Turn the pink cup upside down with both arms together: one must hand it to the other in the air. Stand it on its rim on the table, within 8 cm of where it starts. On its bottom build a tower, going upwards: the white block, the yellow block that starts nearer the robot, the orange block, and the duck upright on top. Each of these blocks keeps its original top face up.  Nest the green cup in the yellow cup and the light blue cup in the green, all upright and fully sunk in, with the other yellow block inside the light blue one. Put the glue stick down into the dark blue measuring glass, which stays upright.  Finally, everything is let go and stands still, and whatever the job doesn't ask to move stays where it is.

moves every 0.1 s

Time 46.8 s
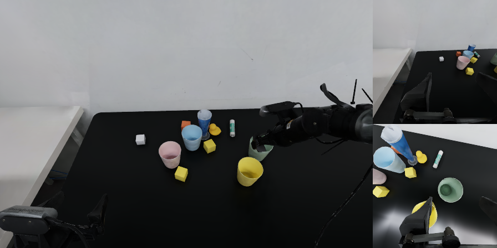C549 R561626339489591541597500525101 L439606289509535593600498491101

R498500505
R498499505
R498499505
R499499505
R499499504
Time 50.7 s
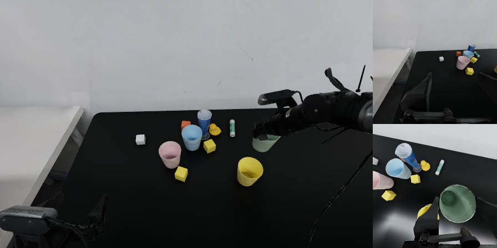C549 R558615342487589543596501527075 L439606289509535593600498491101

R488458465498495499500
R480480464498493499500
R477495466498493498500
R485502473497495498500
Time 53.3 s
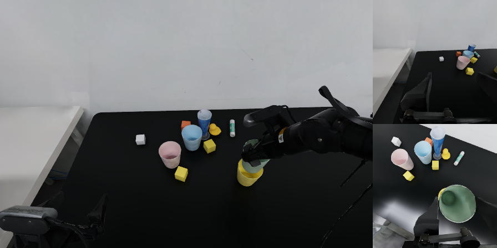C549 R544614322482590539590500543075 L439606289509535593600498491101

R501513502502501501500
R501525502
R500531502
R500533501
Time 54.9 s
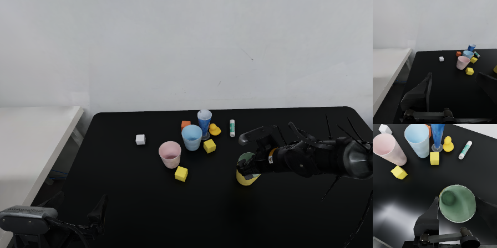C549 R544632323481589542591500542075 L439606289509535593600498491101

R501505500
R501505499
R501504499
R501502500
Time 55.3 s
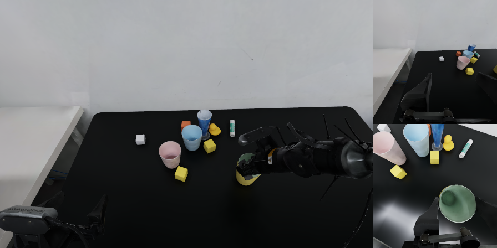C549 R544633323481589541591500542075 L439606289509535593600498491101

hold
hold
R501501500500500500518
R501501500500500500518
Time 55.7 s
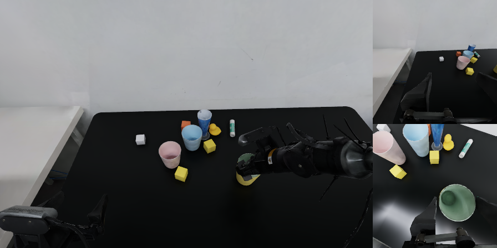C549 R544633323481589541591500542086 L439606289509535593600498491101

R500501500500500500510
hold
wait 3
R500487500
R500475500
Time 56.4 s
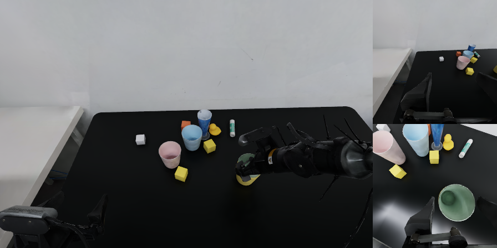C549 R545632323481589541591500542092 L439606289509535593600498491101

R486465513498502500500
R471460526497505501500
R463469530496507501500
R464483526495508500500
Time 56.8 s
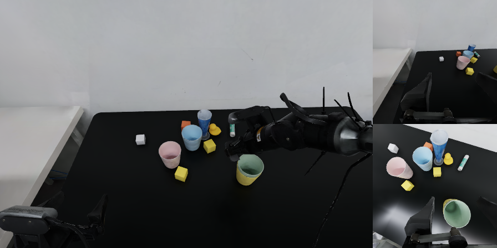C549 R535621332482590541593502537092 L439606289509535593600498491101

R467492523495508499500
R478496515496506499500
R477496514498507499500
R472496516498508498500
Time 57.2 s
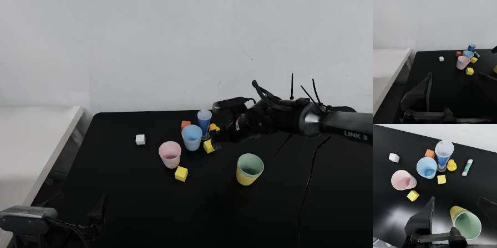C549 R526620339485591539595503530092 L439606289509535593600498491101

R466495520498510498500
R476495514499507498500
R476496512499509499506
R471497513500510499506
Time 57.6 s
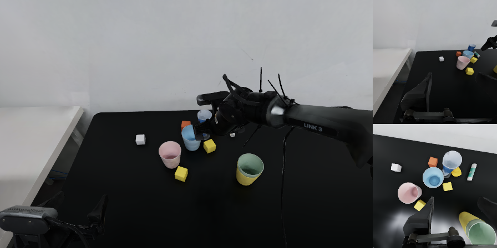C549 R516620345489591539598503521096 L439606289509535593600498491101

R467497514500512499500
R474497510500510499500
R481501508500509499500
R485504507501508498500
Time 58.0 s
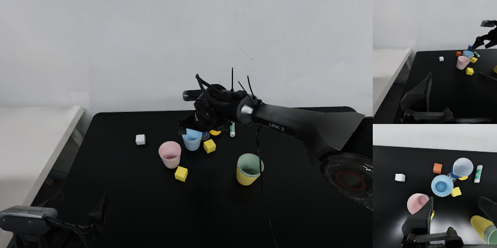C549 R507621349493591540599503511097 L439606289509535593600498491101

R487505507501507498500
R489504505501506499500
R491502504501505499500
R493500503501504499500
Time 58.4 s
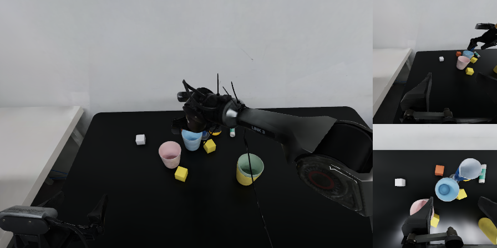C549 R503624352496591542600502505097 L439606289509535593600498491101

R494499502501503499500
R494499502501503499500
R494499502501503499500
R494499502500503499500
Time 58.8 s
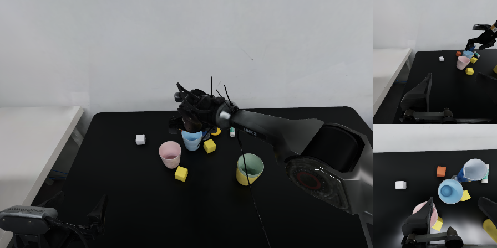C549 R500626353497590542600502502097 L439606289509535593600498491101

R497498500
R499496499
R500495498
R500495498
